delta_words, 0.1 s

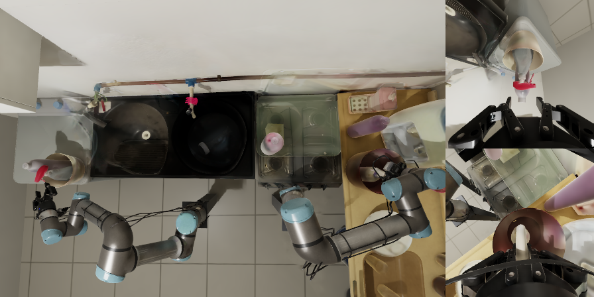R 671 1218 -36, 0 100 1, 57 0 82, 28. L -1069 1198 -109, -59 41 70, -75 4 -66, 63. Camera 1531, -9 99 8, 100 9 0

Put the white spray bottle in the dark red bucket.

R left 19 down 1 near 15 ccw 3 close 28 L right 0 tipaway 0 open 1
